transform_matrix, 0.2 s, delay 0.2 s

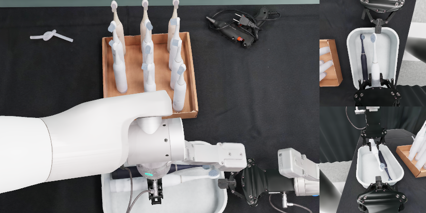R 369 -121 76, 3 96 -29, 100 -4 -1, 0. L 368 15 109, 1 0 -100, -100 -9 -1, 23. Camera 171 7 978, 37 0 -93, -1 -100 0
right matrix: 0.023 0.999 0.034 0.369 0.293 -0.039 0.955 -0.121 0.956 -0.012 -0.293 0.076; gripper: 0.000
left matrix: 0.086 -0.996 0.005 0.368 -0.996 -0.086 -0.005 0.015 0.005 -0.005 -1.000 0.109; gripper: 0.023

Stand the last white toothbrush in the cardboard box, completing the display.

right matrix: 0.023 0.999 0.033 0.369 0.292 -0.038 0.956 -0.121 0.956 -0.013 -0.292 0.076
left matrix: 0.148 -0.985 0.091 0.406 -0.961 -0.165 -0.221 0.040 0.233 -0.055 -0.971 0.126; gripper: 0.010
